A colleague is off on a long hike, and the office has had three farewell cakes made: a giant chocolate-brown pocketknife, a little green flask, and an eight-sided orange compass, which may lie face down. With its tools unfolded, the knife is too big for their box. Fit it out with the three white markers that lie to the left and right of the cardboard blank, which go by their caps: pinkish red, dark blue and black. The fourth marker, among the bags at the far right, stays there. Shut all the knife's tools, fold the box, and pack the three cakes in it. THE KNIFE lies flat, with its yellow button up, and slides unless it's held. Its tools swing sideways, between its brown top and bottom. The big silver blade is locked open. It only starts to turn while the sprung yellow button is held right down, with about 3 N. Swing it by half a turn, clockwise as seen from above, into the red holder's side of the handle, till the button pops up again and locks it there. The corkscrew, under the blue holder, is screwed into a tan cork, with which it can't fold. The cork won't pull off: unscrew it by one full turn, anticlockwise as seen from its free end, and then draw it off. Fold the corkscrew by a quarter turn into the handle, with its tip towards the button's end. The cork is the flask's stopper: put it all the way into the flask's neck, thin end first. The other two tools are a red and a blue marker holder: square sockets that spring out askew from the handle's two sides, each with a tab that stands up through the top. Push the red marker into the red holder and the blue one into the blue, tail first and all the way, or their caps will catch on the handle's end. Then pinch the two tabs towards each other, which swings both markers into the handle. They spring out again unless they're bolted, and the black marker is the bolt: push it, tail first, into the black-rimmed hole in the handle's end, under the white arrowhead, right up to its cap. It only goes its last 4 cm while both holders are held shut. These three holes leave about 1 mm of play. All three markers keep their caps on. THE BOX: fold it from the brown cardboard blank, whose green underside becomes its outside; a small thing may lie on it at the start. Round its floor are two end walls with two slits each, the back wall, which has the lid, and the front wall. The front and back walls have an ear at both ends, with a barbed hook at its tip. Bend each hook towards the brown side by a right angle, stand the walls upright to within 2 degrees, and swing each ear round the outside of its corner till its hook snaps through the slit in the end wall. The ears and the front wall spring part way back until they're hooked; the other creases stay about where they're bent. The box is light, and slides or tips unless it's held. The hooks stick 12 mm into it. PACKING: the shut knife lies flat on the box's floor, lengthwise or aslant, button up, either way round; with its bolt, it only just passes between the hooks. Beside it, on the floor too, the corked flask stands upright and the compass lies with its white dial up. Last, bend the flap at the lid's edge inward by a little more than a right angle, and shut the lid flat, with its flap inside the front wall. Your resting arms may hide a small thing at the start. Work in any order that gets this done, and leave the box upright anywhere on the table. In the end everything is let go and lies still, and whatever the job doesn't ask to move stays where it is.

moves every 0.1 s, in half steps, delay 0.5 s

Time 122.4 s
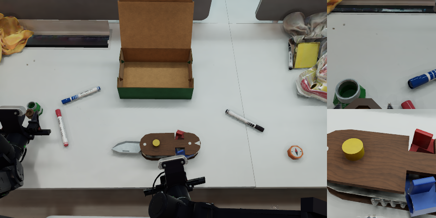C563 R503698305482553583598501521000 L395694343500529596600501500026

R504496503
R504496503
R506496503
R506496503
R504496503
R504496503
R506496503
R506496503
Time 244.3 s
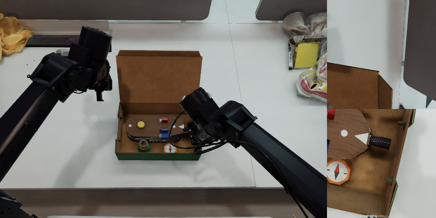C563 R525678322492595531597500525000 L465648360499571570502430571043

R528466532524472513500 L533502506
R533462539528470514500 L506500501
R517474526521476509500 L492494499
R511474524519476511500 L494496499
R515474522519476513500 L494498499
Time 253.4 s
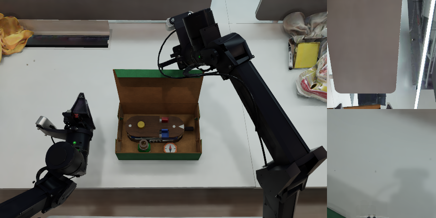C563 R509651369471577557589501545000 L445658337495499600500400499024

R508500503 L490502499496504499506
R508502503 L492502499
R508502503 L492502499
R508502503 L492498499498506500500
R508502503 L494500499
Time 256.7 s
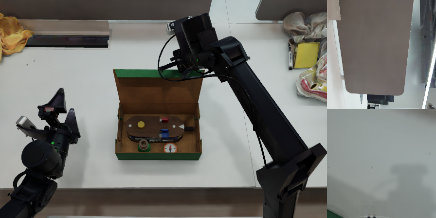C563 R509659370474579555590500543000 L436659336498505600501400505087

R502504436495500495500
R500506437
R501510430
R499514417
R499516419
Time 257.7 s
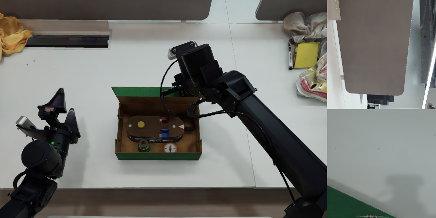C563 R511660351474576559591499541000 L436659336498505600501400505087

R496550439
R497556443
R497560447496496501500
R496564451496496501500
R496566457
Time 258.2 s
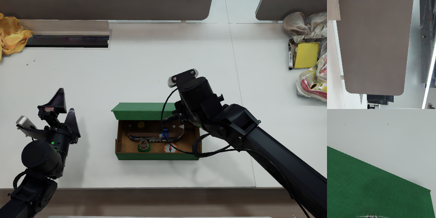C563 R511667336474576560591498541000 L436659336498505600501400505087

R497568463494498499500
R496570469
R498574471494496499500
R497576477494496497500
R496562481494496497500
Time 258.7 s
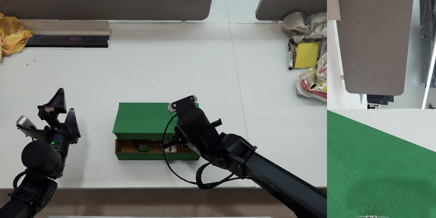C563 R511678326474576560591499541000 L436659336498505600501400505087

R498544484494496499500
R498528482494496499500
R499522478494496499500
R499520480492496497500
R499520480490494497500
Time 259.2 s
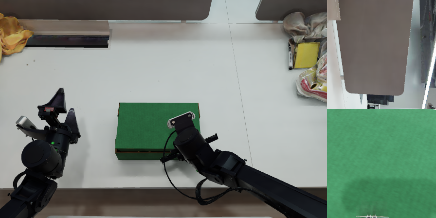C563 R511693322474576560591499541000 L436659336498505600501400505087

R503474480492494497540
R505428478492494497540
R535406476496498497540
R563418468498498498540
R565456466495498495540
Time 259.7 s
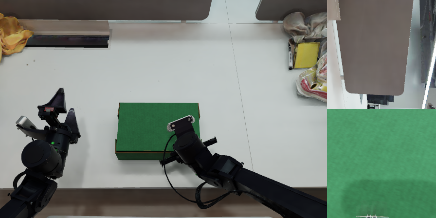C563 R510694322474575561592499540000 L436659336498505600501400505087

R546478474496496497529
R531490482498496498512
R524492485
R520496488
R517498490
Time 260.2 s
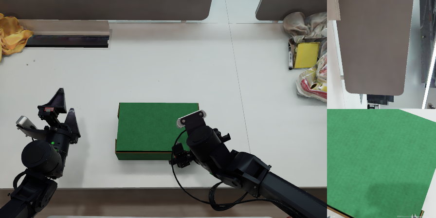C563 R519676316473576559591500542075 L436659336498505600501400505087

R513498490
R513498490
R513498492
R513498492
R507502493
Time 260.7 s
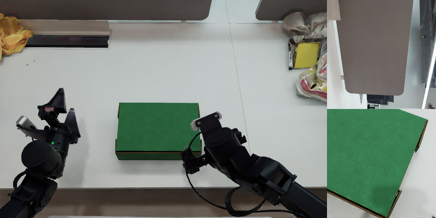C563 R525674313473577558591500542087 L436659336498505600501400505087

R501504494
R499504496
R498504498
R498504498
R498502498
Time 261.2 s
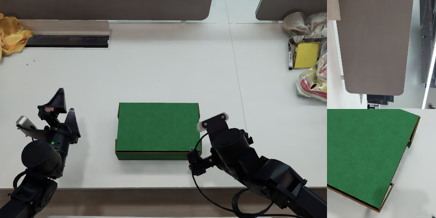C563 R528672312473577558591500542087 L436659336498505600501400505087

R498502498
R498504498
R498502498
R498502498
R498502498
R498504498
R498502498
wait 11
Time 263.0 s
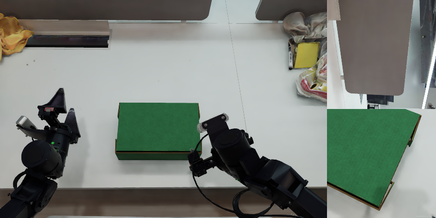C563 R528672312472577558590500543087 L436659336498505600501400505087

hold
hold
hold
hold
hold
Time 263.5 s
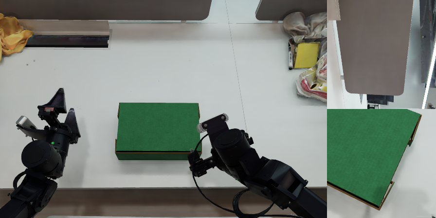C563 R528673312473577558590500543087 L436659336498505600501400505087

done
